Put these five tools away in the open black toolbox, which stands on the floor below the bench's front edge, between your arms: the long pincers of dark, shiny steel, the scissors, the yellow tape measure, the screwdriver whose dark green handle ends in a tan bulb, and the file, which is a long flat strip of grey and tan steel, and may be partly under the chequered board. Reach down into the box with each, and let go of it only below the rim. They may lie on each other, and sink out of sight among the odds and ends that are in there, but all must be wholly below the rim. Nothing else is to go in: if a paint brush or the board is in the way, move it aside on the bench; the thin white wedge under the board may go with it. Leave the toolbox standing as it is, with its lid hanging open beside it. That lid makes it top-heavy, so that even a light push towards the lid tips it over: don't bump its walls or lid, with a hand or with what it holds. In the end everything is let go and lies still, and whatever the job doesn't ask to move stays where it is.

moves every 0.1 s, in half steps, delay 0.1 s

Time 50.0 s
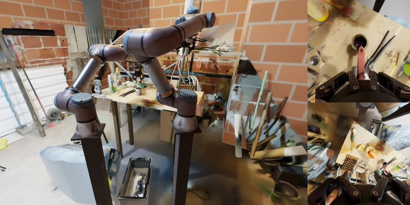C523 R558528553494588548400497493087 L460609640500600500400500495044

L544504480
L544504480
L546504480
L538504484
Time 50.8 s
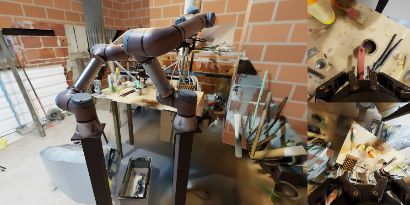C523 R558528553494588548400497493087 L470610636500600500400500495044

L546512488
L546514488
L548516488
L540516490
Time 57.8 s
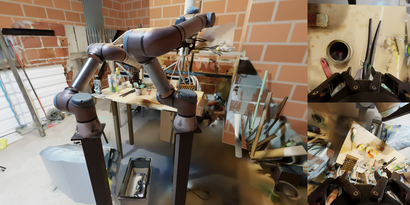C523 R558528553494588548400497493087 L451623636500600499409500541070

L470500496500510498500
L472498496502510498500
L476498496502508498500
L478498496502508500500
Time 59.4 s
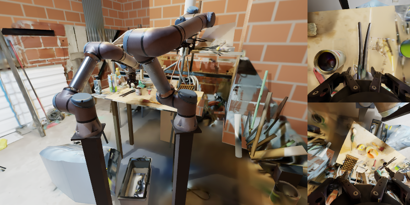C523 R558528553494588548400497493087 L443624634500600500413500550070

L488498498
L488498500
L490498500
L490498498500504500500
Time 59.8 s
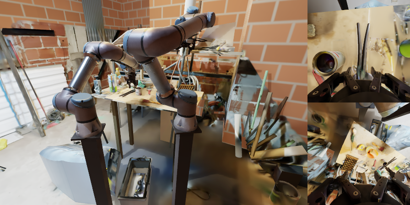C523 R558528553494588548400497493087 L442624634500600500414500551070

L492496498
L494496498
L496496500
L496496500
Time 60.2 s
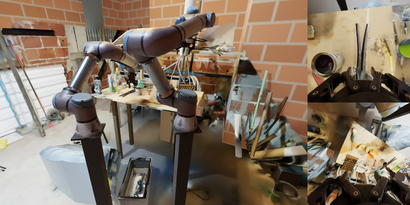C523 R558528553494588548400497493087 L442624634500600499415501552070

L496496500
L496496500
hold
hold
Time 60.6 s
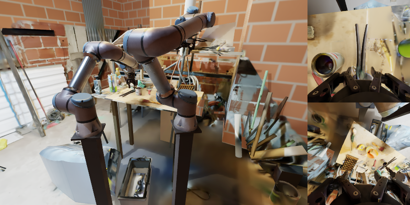C523 R558528553494588548400497493087 L441624634500600499415501552070

hold
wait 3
L500514500500500500492
L500526500500502500492
L498538500500502500492
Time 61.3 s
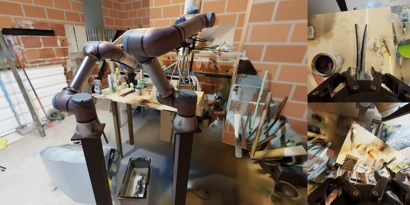C523 R558528553494588548400497493087 L441624634500600500415500552070

L498536500
L498542498
L498544498
L498540498
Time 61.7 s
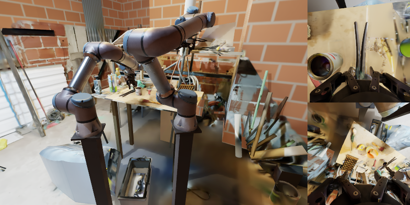C523 R558528553494588548400497493087 L441628634501600500415500553062

L498536498
L498526498
L500520498
L500514498
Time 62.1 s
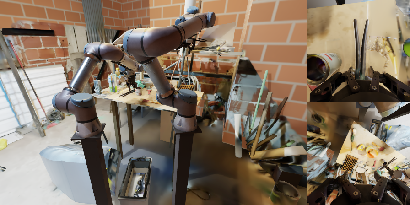C523 R558528553494588548400497493087 L441631634501600500415500553062

L500510498
L500508498
L500508498
L500508498500500500460
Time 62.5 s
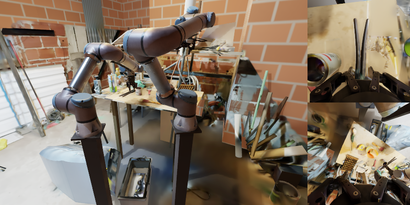C523 R558528553494588548400497493087 L441632634501600500415500553062

L500506500500500500460
L500504500500500500460
hold
L500500500500500500460
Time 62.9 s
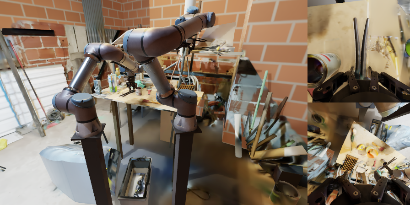C523 R558528553494588548400497493087 L441632634501600500415500553039

L500498500500500500461
L500498500500500500473
L500498500500500500473
L500498500500500500473
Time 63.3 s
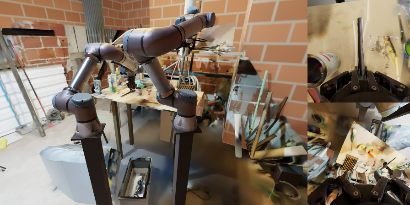C523 R558528553494588548400497493087 L441633634500600500415500553027

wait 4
L496458490500498500490
L494418482500494500490
L486388456500486500490
L480368432502476500490
L482396438502480500490
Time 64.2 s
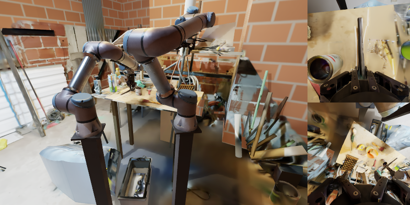C523 R558528553494588548400497493087 L439624631500600499413501550027

L488428452502484500490
L492456472502490500490
L496476486
L500486494
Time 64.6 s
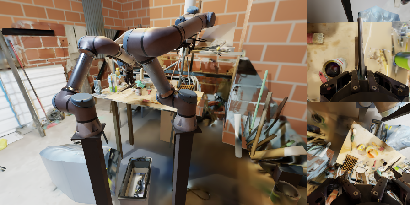C523 R558528553494588548400497493087 L438616625500600500410500544027

L500490498
L502494500
L502496502
hold
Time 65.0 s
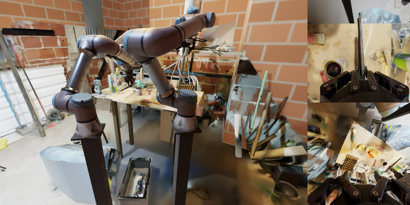C523 R558528553494588548400497493087 L438615625500600500410500543027

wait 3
L498500496
L490498482500498500490
L480498460500494500490
L466496430500490500490
L450494398500486498490
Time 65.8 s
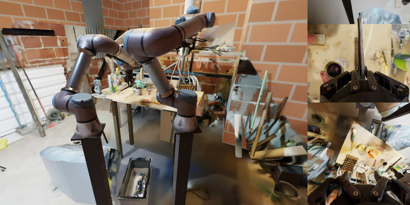C523 R558528553494588548400497493087 L437614622500600500410500543027

L437496368500482498490
L423498338500478498490
L413504310500476498490
L405512288500474498490
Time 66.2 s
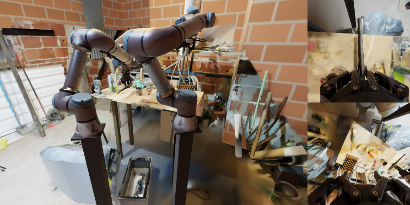C523 R558528553494588548400497493087 L428614603501600501406501534027

L399520270500472498490
L421518318500478500490
L419526310500478500490
L417532304500478500490
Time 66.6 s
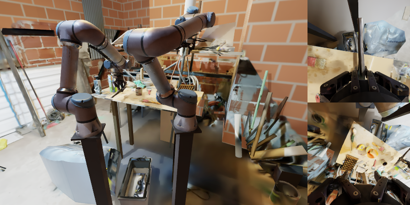C523 R558528553494588548400497493087 L419615582501600501403501526027

L411540290500478498490
L407546282500478498490
L413550290500478498490
L421548308500480498490
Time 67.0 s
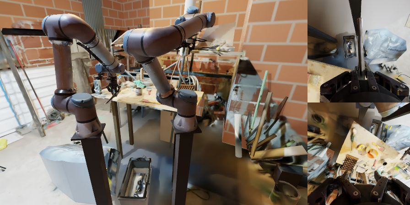C523 R558528553494588548400497493087 L409619557502600502402501517027

L435544340500484500490
L453534380500488500490
L468524422500492500490
L480516454
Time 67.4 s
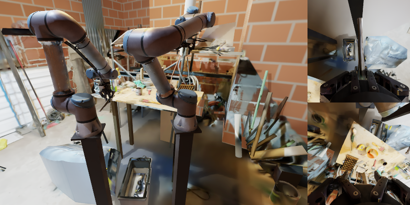C523 R558528553494588548400497493087 L401624540502600502401502511027

L488510474
L494506486
L496504492
L496502494
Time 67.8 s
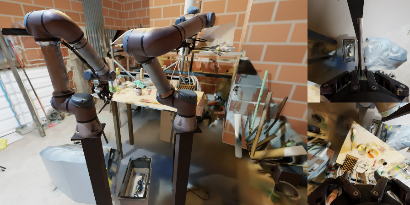C523 R558528553494588548400497493087 L400625537502600502401502510027

L498502496
hold
hold
hold
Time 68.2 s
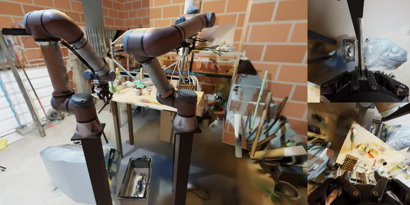C523 R558528553494588548400497493087 L400625536502600502400502510027

L502508502
L512530504
L522564508496500500490
L536604508494500502490
L546642504492500502490
L554674492492500504490
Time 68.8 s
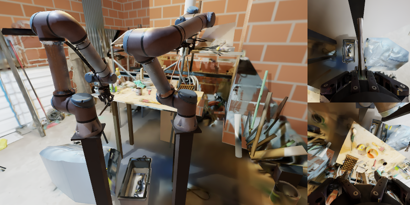C523 R558528553494588548400497493087 L403634537502600501400501510027

L554696478492500504490
L548706460492500506490
L538704442490500506490
L528690430492502506490
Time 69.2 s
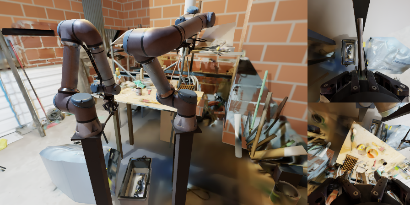C523 R558528553494588548400497493087 L410660534499600497400500509027

L518668426492502506490
L510636430494502504490
L504600444496500504490
L500564462
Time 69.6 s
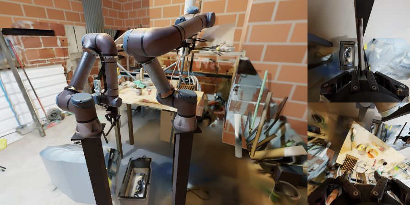C523 R558528553494588548400497493087 L411677526498600494400498510027

L500538476
L500520488
L500510494
L500506496
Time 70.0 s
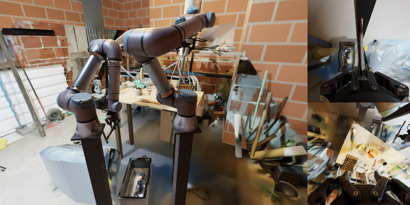C523 R558528553494588548400497493087 L411680524497600494400498509027

hold
hold
hold
L506506504
